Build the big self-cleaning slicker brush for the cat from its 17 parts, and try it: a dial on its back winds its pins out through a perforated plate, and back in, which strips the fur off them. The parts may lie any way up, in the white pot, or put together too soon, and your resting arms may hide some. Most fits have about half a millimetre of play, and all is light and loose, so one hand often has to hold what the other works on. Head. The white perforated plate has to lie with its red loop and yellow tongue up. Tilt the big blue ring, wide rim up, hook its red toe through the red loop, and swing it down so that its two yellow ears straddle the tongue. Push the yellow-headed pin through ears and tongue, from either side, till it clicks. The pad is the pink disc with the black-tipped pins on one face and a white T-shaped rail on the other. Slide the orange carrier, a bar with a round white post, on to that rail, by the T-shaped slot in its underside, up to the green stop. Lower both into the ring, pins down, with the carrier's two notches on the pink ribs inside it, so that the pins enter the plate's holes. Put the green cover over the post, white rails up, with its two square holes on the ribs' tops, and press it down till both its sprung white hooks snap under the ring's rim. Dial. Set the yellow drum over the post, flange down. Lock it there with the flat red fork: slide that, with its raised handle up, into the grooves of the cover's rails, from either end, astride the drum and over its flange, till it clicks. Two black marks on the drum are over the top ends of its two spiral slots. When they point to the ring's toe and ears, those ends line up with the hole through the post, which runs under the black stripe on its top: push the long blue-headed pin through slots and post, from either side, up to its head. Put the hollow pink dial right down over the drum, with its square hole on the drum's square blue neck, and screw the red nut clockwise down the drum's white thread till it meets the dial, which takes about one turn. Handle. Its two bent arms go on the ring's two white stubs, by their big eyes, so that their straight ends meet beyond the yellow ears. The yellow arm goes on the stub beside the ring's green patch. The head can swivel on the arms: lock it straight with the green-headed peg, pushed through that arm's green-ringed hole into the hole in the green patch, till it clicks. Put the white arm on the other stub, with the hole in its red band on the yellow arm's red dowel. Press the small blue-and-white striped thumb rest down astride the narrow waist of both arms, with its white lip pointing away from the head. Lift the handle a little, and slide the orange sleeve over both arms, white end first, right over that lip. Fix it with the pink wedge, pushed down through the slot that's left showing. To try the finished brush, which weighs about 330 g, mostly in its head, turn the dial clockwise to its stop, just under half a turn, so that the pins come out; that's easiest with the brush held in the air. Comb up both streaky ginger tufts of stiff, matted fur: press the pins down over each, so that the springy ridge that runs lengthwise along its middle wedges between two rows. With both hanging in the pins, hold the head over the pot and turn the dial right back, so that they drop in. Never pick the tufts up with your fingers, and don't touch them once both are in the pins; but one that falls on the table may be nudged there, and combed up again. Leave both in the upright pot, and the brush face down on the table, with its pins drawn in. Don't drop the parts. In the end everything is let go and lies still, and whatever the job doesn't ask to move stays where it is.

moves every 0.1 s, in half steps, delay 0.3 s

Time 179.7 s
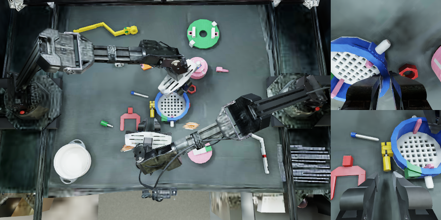C576 R490741297504573569600499496022 L520745323517597483432499427007

R559394439473498518500 L492516487
R570400441471498517500 L493516485
R577404449471498514500 L492516487
R585412454471498514500 L490518486
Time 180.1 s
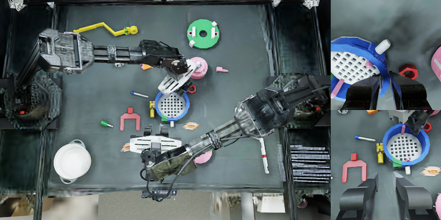C576 R497720288496581558599509495022 L520745323517597483432499427007

R593418457471500514500 L492516487
R600426465469500513500 L493516485
R605434468470500511500 L492516487
R598450475473500508500 L490518486
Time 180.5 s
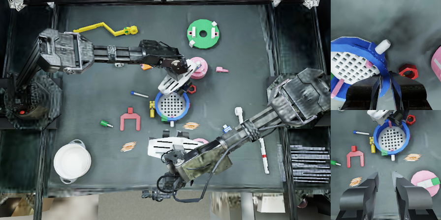C576 R511703280487589543598518492022 L520745323517597483432499427007

R589462481477500506500 L492514487
R582474484479500502500 L492516487
R552490488487500501500 L491516484
R554494489487498501500 L491516484
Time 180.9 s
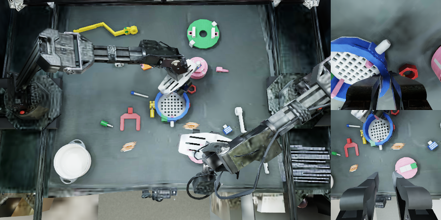C576 R527690276481594527596523488022 L520745323517597483432499427007

R566496489483500500500 L490518486
R580488490479500502500 L492516487
R556498490486500500500 L491516484
R556504493487500498500 L493514485
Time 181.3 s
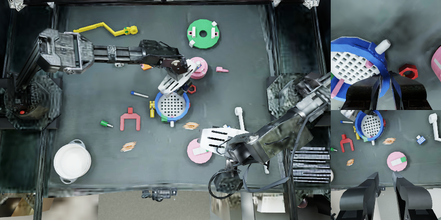C576 R538686276478596518596525485022 L520745323517597483432499427007

R567508495484500499500 L493516485
R579506494480500498500 L493516485
R555508491487498498500 L492516487
R555516494488500496500 L492516487
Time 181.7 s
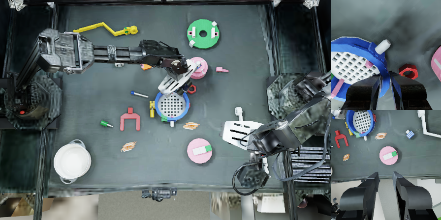C576 R549682276476597507595525481022 L520745323517597483432499427007

R566520497483500496500 L492516487
R577518497479500495500 L492516487
R578522500479500495500 L493516485
R572528498482500495500 L492516487
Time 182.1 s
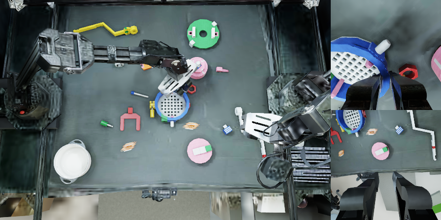C576 R560681277474596496594525478022 L520745323517597483432499427007

R563530497485500494500 L490518486
R542528495490500493500 L492516487
R532528496493500493500 L492516487
R529528493496500492500 L493514485
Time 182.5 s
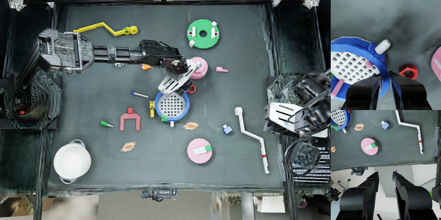C576 R573681279473595483594523474022 L520745323517597483432499427007

R529526493496500492500 L492516487
R523524492496498492500 L492514487
R519526494498498492500 L492516487
R516524491498500492500 L491516484
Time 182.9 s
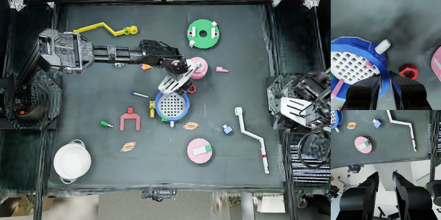C576 R579682280473593477594521473022 L520745323517597483432499427007

R515524493500500493500 L492516487
R516524491500500493500 L492518487
R514522490500498493500 L491516484
R508522488503498492500 L491516484
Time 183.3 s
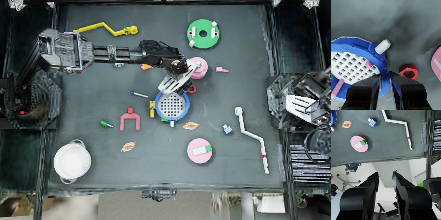C576 R582683280473593473594519472022 L520745323517597483432499427007

R502522489504500491500 L492516487
R500522490506500492500 L492518487
R498520489505500493500 L491516484
R497520491506500492500 L493514485
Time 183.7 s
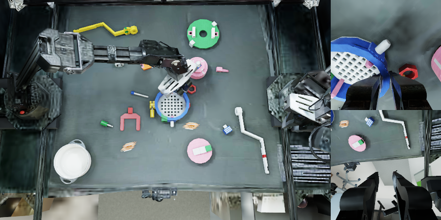C576 R584683280473592471594519472022 L520745323517597483432499427007

R498522489506500492500 L492516487
R498520489506500492500 L490518486
R497522491506500492500 L493516485
R497520491505500493500 L492516487
R497520491506500492500 L492516487
R498520492506500492500 L492514487
R497520491507500493500 L491516484
R497520491505500493500 L492516487
R497518491506500492500 L492516490
R497520491506500492500 L492516487
R497520491506498492500 L492514487
R498520492506498492500 L492516487
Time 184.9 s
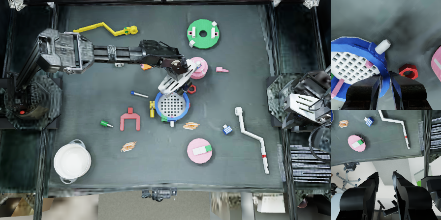C576 R584683280473592471594519471022 L520745323517597483432499427007

R498520492507500493500 L491516484
R497520491507500493500 L492516487
R498520492506500492500 L492516487
R497518491505500493500 L492516487
R497520491506500492500 L492516487
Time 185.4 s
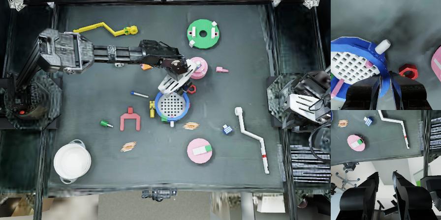C576 R584683280473592471594519472022 L520745323517597483432499427007

R497520491506500492500 L492516487
R497520491506500492500 L492516487
R497518491506500495500 L493516485
R497518491505500493500 L492506490499500504494
R498520492506500492500 L495496489
R497520491506500492500 L496486495
R497520491505500493500 L499474494501500503494
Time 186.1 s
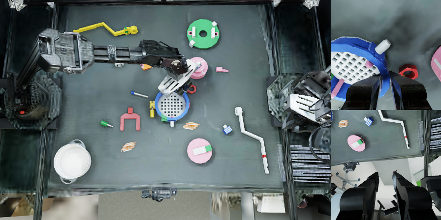C576 R584683280473592471594519472022 L520745323517597483432499427007

R497520491506500492500 L507468490501510498494
R497520491506498492500 L515460489501520496494
R496518492506500495500 L521462483500532493494
R497520491507500493500 L523470477499538494494
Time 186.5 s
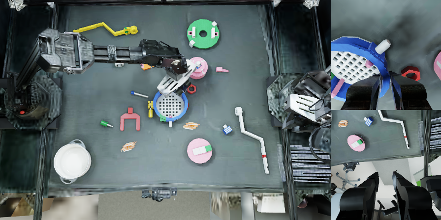C576 R584683280473592471594518472022 L518745323513598482431496428007

R497518491505500493500 L521478473501540496494
R497520491506500492500 L523478470499542494494
R497518491506500492500 L522478464499544494494
R497520491506500492500 L522476462499544494494
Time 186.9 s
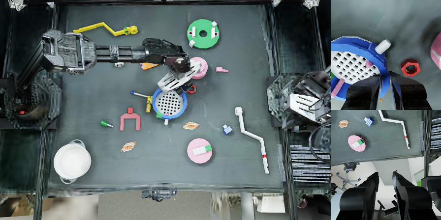C576 R584683280473592471594519472022 L519743322510598481418497443007

R497520491506498492500 L520476460499544494494
R497520491506500495500 L518478459499544497494
R497520491507500493500 L516476460499544494494
R497520491506500492500 L514474459499546494494
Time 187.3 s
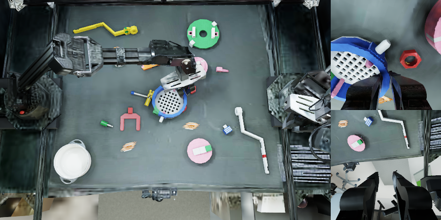C576 R584683280473592471594518472022 L520743319505598478406497466007

R497520491506500492500 L513476460499546494494
R497520491506500492500 L513476460501544496494
R497520491506498492500 L512476462501544496494
R497520491506498495500 L512476462500544493494
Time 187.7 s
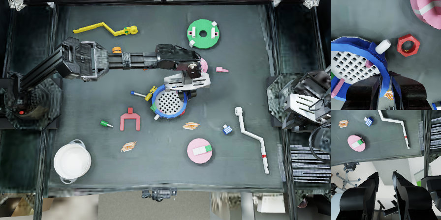C576 R584683280473592471594519471022 L521743315498597477400496492007

R497520491506500492500 L508476460500546493494
R496520492505500493500 L507476461499544494494
R496520492506500492500 L505474462499544494494
R496518492507500493500 L502476462499546494494
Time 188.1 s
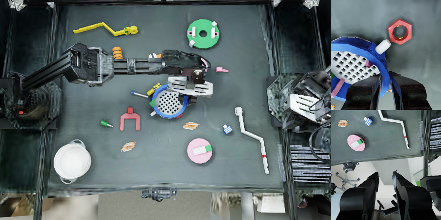C576 R584683280473592471594519472022 L520744312493597478402497517007

R496518492507500493500 L501476464502546494494
R496518492506500495500 L502474462500544493494
R495518489505500493500 L502476462500544493494
R497520491506500492500 L502476465500540493494
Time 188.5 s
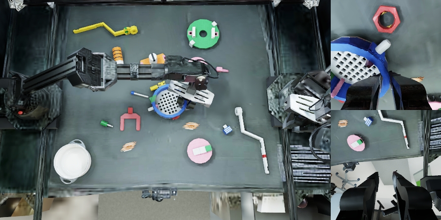C576 R584683280473592471594519472022 L519744309487597480410497543007

R498518489505500493500 L506476470500530493494
R497520491506500492500 L507480476502518494494
R497520491506500492500 L510484478502512494494
R497518491505500493500 L511486481500510493494
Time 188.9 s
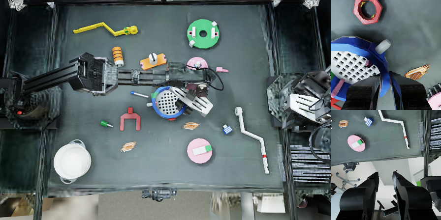C576 R584683280473592471594519472022 L517744306483597483421497562007

R497520491506500492500 L509488477499510494494
R495518489505500493500 L508486478499508494494
R497520491506500492500 L508484478499506494494
R497518491505500493500 L510486478500506493494
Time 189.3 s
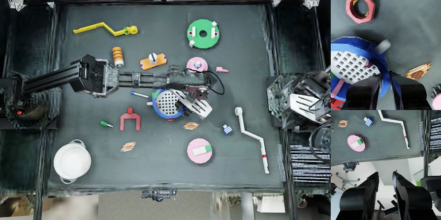C576 R584683280473592471594519472022 L517745305482597484424497565007

R497520491507500493500 L509486477499506494494
R497520491507500493500 L509484480499506494494
R495518489506500492500 L509486480501504496494
R497520491506500492500 L509484480502504494494
R498520489506500492500 L508484478501506496494
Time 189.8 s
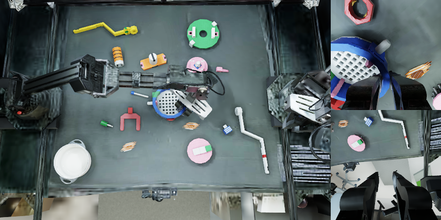C576 R584683280473592471594519471022 L517745305482597484425497566007

R497520491506498492500 L508484478499504494494
R497520491506500492500 L509484480499504494494
R496518492505500493500 L509484480499504494494
R496518492506500495500 L508486478499504494494
R494518491506500495500 L508486478499504494494
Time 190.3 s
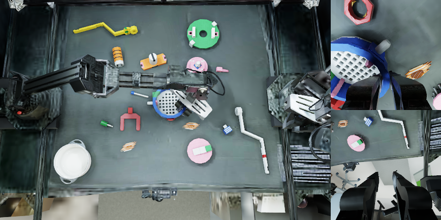C576 R584683280473592471594518472022 L517745305482597485425497566007

R496518492506500492500 L508484478499504494494
R497518491506500492500 L508484481501504496494
R497520491506500492500 L508484478501504496494
R497520491506500492500 L509484480500504493494
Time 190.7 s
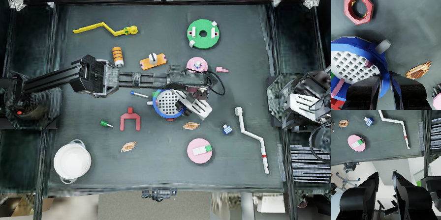C576 R584683280473592471594519472022 L517745305482597485425497566007

R497518491506500492500 L509484480500504493494
R497518491505500493500 L508486478499504494494
R497518491506500495500 L506484477501506496494
R495518489506500495500 L509484477499504494494
R497518491506500492500 L508484478499504494494
